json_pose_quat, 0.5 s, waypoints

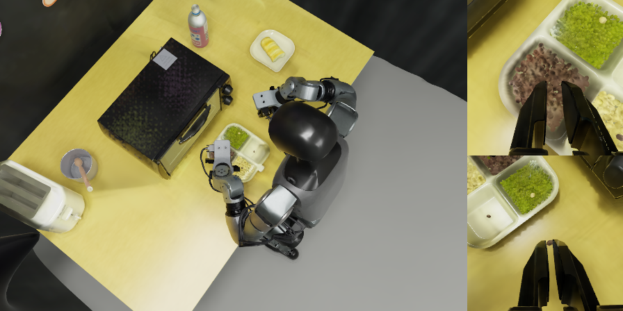R 219 -118 82, 33 45 -83, 81 -59 0, 5. L 238 57 29, 41 -53 -74, -78 -62 1, 14. Camera -13 325 1232, 18 -23 -96, -79 -62 0
{"right": {"position": [0.219, -0.118, 0.082], "rotation": [0.133, -0.851, -0.435, -0.261], "gripper": 0.005}, "left": {"position": [0.238, 0.057, 0.029], "rotation": [0.161, 0.842, -0.404, 0.320], "gripper": 0.014}}

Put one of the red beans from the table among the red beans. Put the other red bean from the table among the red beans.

{"right": {"position": [0.223, -0.103, 0.083], "rotation": [0.138, -0.844, -0.452, -0.253], "gripper": 0.000}, "left": {"position": [0.236, 0.071, 0.041], "rotation": [0.162, 0.840, -0.397, 0.332], "gripper": 0.030}}
